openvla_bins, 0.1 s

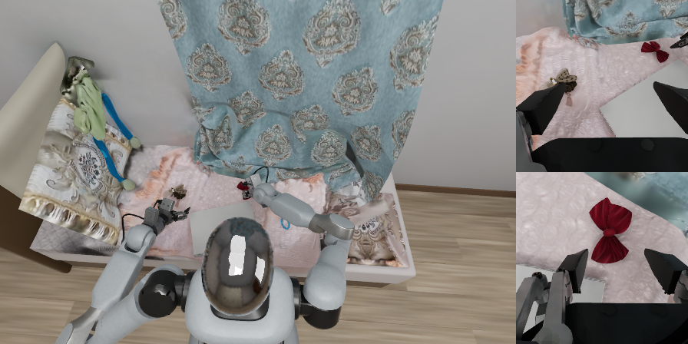R -45 104 1490, -24 4 97, 92 -32 24, 67. L -359 149 1265, 26 -32 91, 94 29 -16, 98. Camera 1390, 3 -54 -84

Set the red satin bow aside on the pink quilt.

125 129 130 127 127 129 170 128 128 128 128 128 128 255
